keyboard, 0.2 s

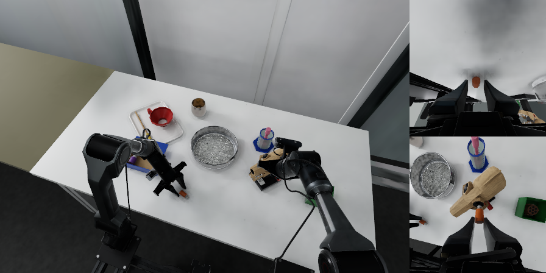R 243 749 379, -3 95 32, 97 11 -21, 17. L -105 903 381, 46 81 -36, 61 1 79, 33. Camera 928, 0 82 58, 100 1 0

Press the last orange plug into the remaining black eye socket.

R> f3 w4 x15 L> d2 f3 s1
